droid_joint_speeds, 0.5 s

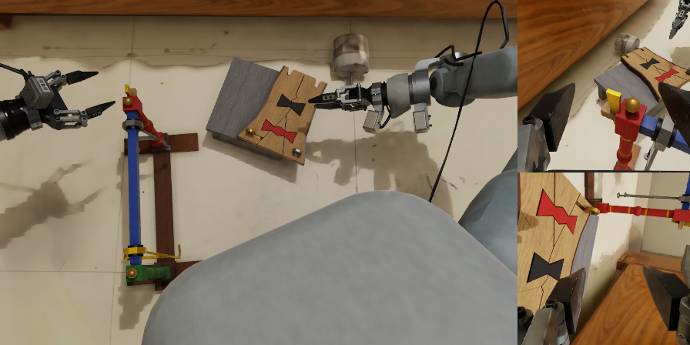R joints 9 29 -114 74 -46 11 59, 384 -259 229, 38 85 -37, 4 38 92, 50. L joints 1 -33 55 -69 -60 -15 60, 531 147 387, 13 -91 -38, -99 -14 -1, 69. Camera 93 13 1203, 20 -9 -98, -41 -91 0

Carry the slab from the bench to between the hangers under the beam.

[-0.74, 0.33, 0.30, -0.67, 0.30, 0.09, 0.50, 0.50, 0.00, 0.00, 0.00, 0.00, 0.00, 0.00, 0.00, 0.31]
